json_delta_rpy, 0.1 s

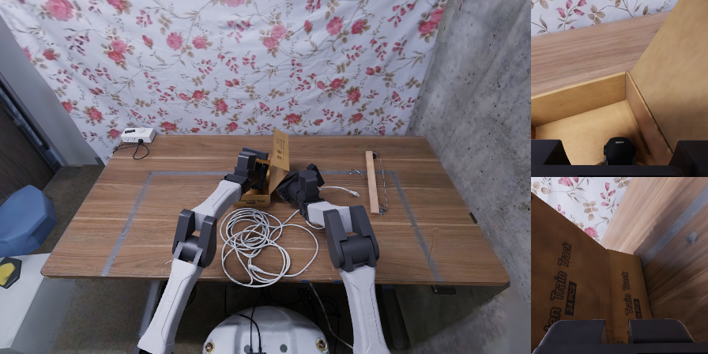R 608 -22 61, 81 49 -31, -7 -45 -89, 0. L 665 36 25, 79 -29 -54, -35 -94 -1, 31. Camera -100 -29 837, 70 3 -71, 3 -100 -2

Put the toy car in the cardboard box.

{"right": {"grip": 0.02}, "left": {"position": {"x": 0.1, "y": 0.0, "z": 0.4}, "rotation": {"roll": 0.0, "pitch": -0.1, "yaw": 0.0}, "grip": 0.00}}
